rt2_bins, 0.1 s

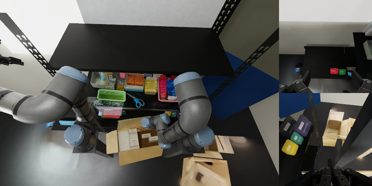R 136 -231 -112, 10 -61 -79, -99 -16 -1, 0. L 377 765 414, 48 0 -88, 0 -100 0, 88. Camera -174 17 1015, 51 -2 -86, 0 -100 2

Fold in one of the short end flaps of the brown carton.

0 127 133 128 128 128 128 255 128 128 128 128 128 128 0
